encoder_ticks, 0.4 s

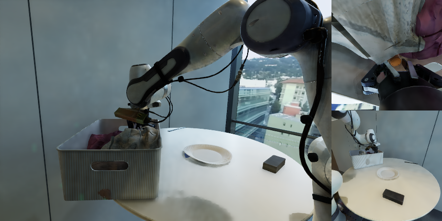R joints 26 17 -18 -106 -8 132 80, 666 69 72, 19 -14 -97, 91 40 12, 55. Camera 35 477 339, 74 -65 -16, -66 -75 3
2341,2236,1839,843,1954,3546,2957,55

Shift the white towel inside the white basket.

2328,2268,1842,835,1968,3595,2952,55
